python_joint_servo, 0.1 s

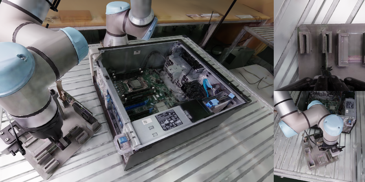R joints 41 -62 102 -130 -90 -168, 499 -359 33, 0 0 -100, -87 -49 0, 2. Camera 721 -273 495, -55 38 -74, 42 90 15
arm.servo_j([0.723, -1.079, 1.775, -2.267, -1.563, -2.928])
arm.gripper.move(0.002)

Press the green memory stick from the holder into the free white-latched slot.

arm.servo_j([0.722, -1.176, 1.729, -2.124, -1.563, -2.929])
arm.gripper.move(0.000)
